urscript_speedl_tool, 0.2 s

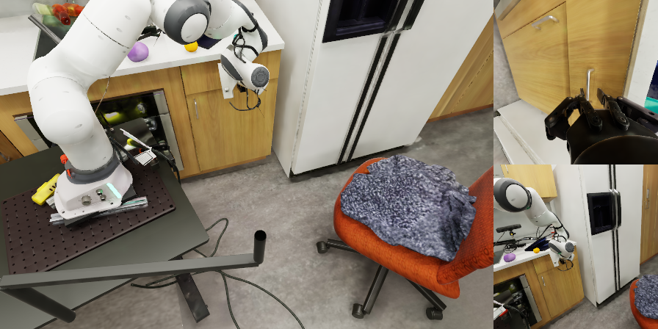R -47 785 1143, -27 52 82, -15 -86 49, 37. Camera 829, 0 78 63, 100 0 0

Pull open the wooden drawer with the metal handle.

speedl(in_tool([0.000, 0.001, 0.024, 0.00, 0.00, 0.00]), a=5)
rq_move(150)
